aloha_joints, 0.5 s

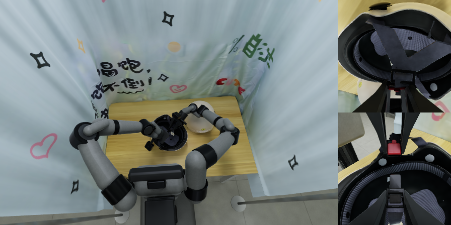R joints -54 44 -73 -75 45 -36 -93, 336 -73 163, -63 67 -38, 73 68 -1, 21. L joints -109 32 -109 -120 -59 -24 -22, 288 -23 192, 24 -26 -94, 72 70 -1, 21. Camera -108 -45 1221, 47 -2 -88, -7 -100 -2
[-1.907, 0.564, -1.900, -2.095, -1.037, -0.426, -0.383, 0.24, -0.943, 0.764, -1.275, -1.314, 0.783, -0.629, -1.618, 0.23]

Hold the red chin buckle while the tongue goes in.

[-1.912, 0.567, -1.899, -2.102, -1.047, -0.419, -0.384, 0.00, -0.925, 0.736, -1.312, -1.289, 0.865, -0.662, -1.645, 0.00]
